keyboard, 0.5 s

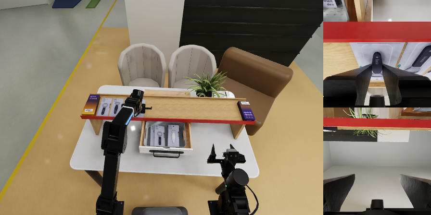R 320 744 369, 0 3 100, -100 2 0, 84. L -124 850 675, 0 85 53, -100 -1 1, 17. Camera 1095, 2 77 63, 100 -3 0

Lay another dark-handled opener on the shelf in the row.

L> d1 x17
